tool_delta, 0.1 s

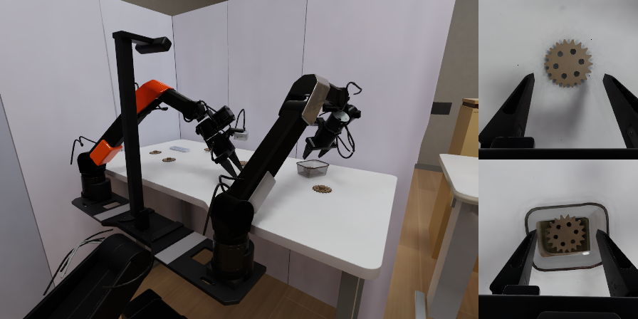R 274 235 838, -20 81 55, 94 -1 35, 66. L -4 263 741, 57 81 -12, -21 0 -98, 74. Camera 306, 0 28 96, 100 0 0

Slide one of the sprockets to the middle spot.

R500500500500500500501 L501501517500499500499
